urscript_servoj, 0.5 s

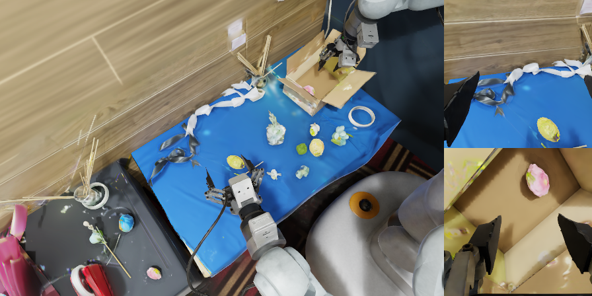R joints -132 -45 90 95 3 4 -61, 524 -198 142, 16 6 -98, 61 78 15, 53. L joints 102 -56 -72 -134 -47 27 17, 421 341 277, 93 -24 -27, -25 -97 -1, 92. Camera 192 471 897, 38 -22 -90, -61 -79 -6
servoj([-2.2978, -0.7883, 1.5645, 1.6598, 0.0563, 0.0701, -1.0724]) # right
rq_move(107) # right
servoj([1.7785, -0.9747, -1.2515, -2.3319, -0.8272, 0.4790, 0.2904]) # left
rq_move(0) # left

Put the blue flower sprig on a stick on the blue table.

servoj([-2.1456, -0.5253, 1.5180, 1.9114, -0.0861, 0.0482, -1.1246]) # right
